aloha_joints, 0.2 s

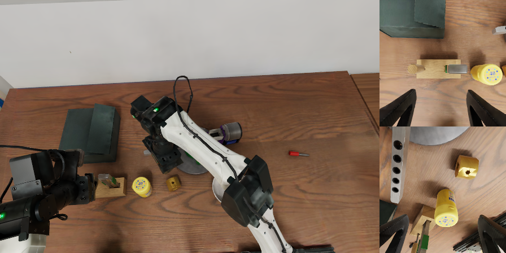R joints 43 129 125 -85 -11 103, 302 74 158, -12 15 -98, -87 -50 3, 77. L joints 11 57 57 -62 7 10, 233 277 216, 48 -2 -88, -1 -100 2, 57. Camera 55 -3 819, 48 -3 -88, -6 -100 -1
[0.199, 1.000, 1.001, -1.090, 0.115, 0.168, 0.62, 0.750, 2.253, 2.190, -1.486, -0.193, 1.799, 0.85]

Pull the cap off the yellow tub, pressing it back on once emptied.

[0.190, 1.012, 0.982, -1.082, 0.097, 0.157, 0.62, 0.828, 2.298, 2.258, -1.491, -0.194, 1.867, 0.86]
